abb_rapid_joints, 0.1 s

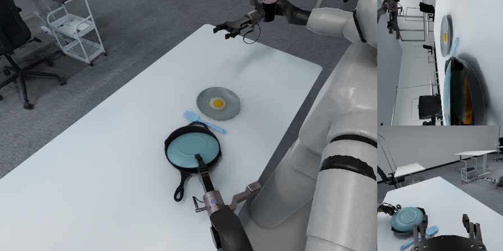R joints 44 63 -46 -74 72 5 64, 511 -224 293, 35 93 -8, 92 -36 -16, 70. L joints 40 72 20 -110 48 -2 38, 318 216 83, 77 -62 -13, -11 8 -99, 28. Camera 127 537 788, 35 -48 -80, -81 -59 0
T_ROB_R: MoveAbsJ [43.7,62.8,-46.1,-73.5,71.9,5.3,64.1], vmax, fine, tool0;
T_ROB_R: g_MoveTo 70.1;
T_ROB_L: MoveAbsJ [39.5,71.6,19.8,-109.6,48.5,-1.7,38.5], vmax, fine, tool0;
T_ROB_L: g_MoveTo 27.8;

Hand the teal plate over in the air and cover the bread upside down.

T_ROB_R: g_MoveTo 70.6;
T_ROB_L: MoveAbsJ [45.7,82.8,16.0,-116.4,40.6,3.5,30.9], vmax, fine, tool0;
